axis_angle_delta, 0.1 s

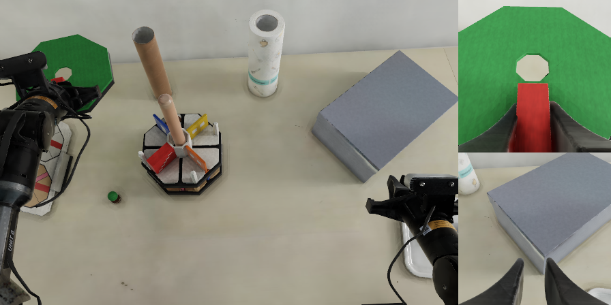R 265 -306 211, 81 -3 -59, -6 -100 -3, 17. L 454 335 291, 72 16 -68, 23 -97 1, 22. Camera 70 22 865, 39 0 -92, -5 -100 -2

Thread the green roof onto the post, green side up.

right position: 0.0 0.0 0.0; gripper: 1.7
left position: -2.5 -3.4 4.7; rotation: 0.04 0.01 -1.00 9.5; gripper: 0.1
